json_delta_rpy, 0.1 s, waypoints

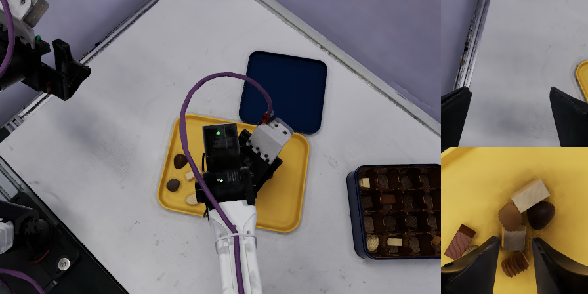R 396 70 31, 57 -2 -82, 1 -100 2, 36. L 293 421 223, 84 17 -51, 20 -98 0, 86. Camera 247 -6 762, 19 20 -96, 68 -73 -2

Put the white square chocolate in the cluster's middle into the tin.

{"right": {"position": {"x": 2.1, "y": 1.9, "z": -4.0}, "rotation": {"roll": 0.8, "pitch": -0.5, "yaw": -0.2}, "grip": 0.42}, "left": {"position": {"x": 0.0, "y": -0.1, "z": 0.0}, "rotation": {"roll": 0.0, "pitch": -0.2, "yaw": -0.3}}}
